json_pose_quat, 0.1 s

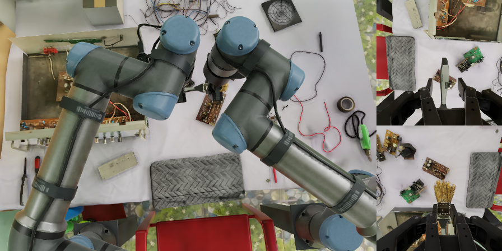R 454 -33 353, 0 11 -99, -100 0 0, 26. L 452 65 371, -1 8 -100, 100 9 0, 48. Camera 171 52 1222, 20 -2 -98, -8 -100 0
{"right": {"position": [0.454, -0.033, 0.353], "rotation": [0.042, -0.707, 0.705, 0.040], "gripper": 0.026}, "left": {"position": [0.452, 0.065, 0.371], "rotation": [0.029, -0.676, -0.736, -0.024], "gripper": 0.048}}

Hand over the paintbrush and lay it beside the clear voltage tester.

{"right": {"position": [0.454, -0.032, 0.373], "rotation": [0.042, -0.708, 0.704, 0.040], "gripper": 0.000}, "left": {"rotation": [0.029, -0.677, -0.735, -0.025]}}
